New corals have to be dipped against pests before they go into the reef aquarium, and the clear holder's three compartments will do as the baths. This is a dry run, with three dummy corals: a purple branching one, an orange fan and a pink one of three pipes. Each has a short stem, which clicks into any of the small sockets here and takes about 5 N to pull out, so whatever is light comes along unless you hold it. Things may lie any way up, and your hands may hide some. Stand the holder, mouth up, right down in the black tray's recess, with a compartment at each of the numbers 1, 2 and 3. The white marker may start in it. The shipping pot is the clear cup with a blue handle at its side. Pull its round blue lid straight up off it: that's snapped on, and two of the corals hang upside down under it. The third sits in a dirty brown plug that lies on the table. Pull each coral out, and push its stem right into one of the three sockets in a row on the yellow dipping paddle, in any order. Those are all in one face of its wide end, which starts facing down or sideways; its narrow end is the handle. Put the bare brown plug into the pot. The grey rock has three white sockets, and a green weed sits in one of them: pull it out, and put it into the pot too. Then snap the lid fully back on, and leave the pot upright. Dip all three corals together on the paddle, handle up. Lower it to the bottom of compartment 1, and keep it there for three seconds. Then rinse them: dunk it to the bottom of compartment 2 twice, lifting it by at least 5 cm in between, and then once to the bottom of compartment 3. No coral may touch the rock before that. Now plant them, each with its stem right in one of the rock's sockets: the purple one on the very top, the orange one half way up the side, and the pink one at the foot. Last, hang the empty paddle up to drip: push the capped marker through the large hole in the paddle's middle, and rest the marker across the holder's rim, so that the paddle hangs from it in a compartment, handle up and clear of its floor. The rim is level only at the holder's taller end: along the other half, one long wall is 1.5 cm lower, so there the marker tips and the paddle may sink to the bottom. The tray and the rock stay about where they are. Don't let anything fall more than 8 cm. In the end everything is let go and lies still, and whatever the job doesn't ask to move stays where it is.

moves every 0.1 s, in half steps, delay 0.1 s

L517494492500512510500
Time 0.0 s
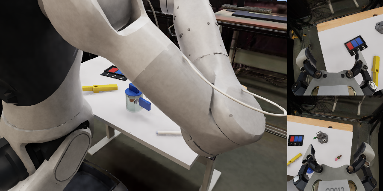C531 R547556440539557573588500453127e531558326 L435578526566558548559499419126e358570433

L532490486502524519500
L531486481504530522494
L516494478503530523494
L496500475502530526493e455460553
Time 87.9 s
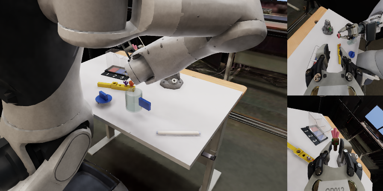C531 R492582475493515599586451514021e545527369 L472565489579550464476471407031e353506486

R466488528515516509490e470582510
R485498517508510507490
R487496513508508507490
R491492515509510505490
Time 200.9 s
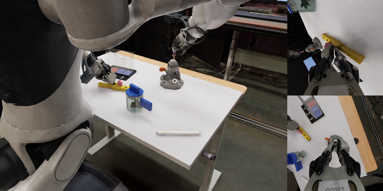C531 R531583478464574557586503551006e544502372 L466615464570568479435573520000e379507492

R498510501 L482518503
R498510501 L482518503
R500510500 L482518503
R500508500 L482518503
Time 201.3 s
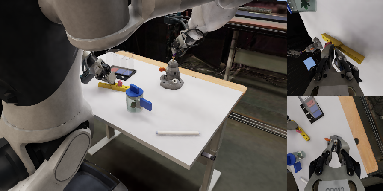C531 R530585479464574557586503551006e544503372 L466615464570568479435573520000e379507492

R500508500 L482518503
R500512500 L482518503
R500512500 L482518503
R500512500 L482518503
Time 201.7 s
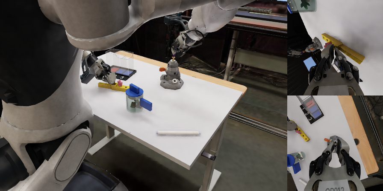C531 R530586479464573557586503551006e544504373 L466615464570568479435573520000e379507492

R500512500 L482518503
R502512499 L482518503
R500508497 L482518503
R500504497 L482518503
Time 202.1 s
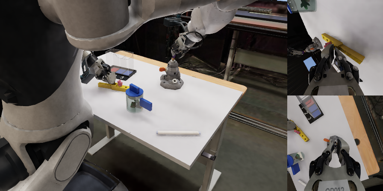C531 R530587480464574557586503551006e544505374 L466615464570568479435573520000e379507492

R500504497 L482518503
R502504499 L482518503
R502504499 L482518503
L482518503
L482518503
L482518503
R502506499 L482518503
R502508499 L482518503
R502508499 L482518503
R504508499 L482518503
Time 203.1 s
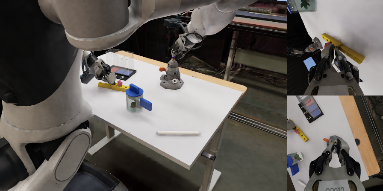C531 R530588480463574557586503552006e544505374 L466615464570568479435573520000e379507492

R503508498 L482518503
R501506494 L482518503
R500508493 L482518503
R498510494 L482518503
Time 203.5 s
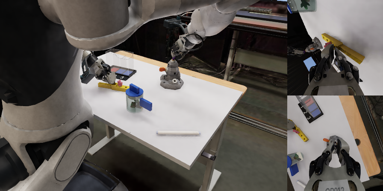C531 R530589480463573557586503552006e544506374 L466615464570568479435573520000e379507492

R501512494 L482518503
R505514496 L482518503
R504516495 L482518503
R501516494 L482518503
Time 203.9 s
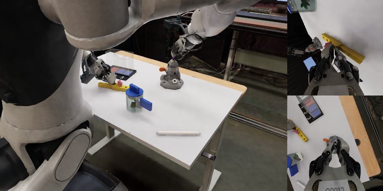C531 R530589480463573558586503552006e544506374 L466615464570568479435573520000e379507492

R501516494 L482518503
R502516493 L482518503
R502516493 L482518503
R502516493 L482518503
R502516493 L482518503
R502516493 L482518503
R502516493 L482518503
R502516493 L482518503
R502516493 L482518503
R502516493 L482518503
R501510494498500497516 L482518503
R500504497498500497516 L482518503
R499502496496500498512 L482518503
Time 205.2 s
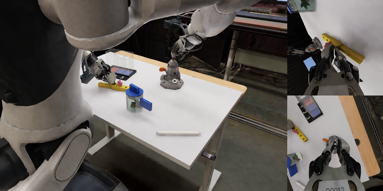C531 R531590479464574557586502552014e544506374 L466615464570568479435573520000e379507492

R494494502 L482518503
R499470498 L482518503
R501446492 L482518503
R472428486503488500500 L482518503
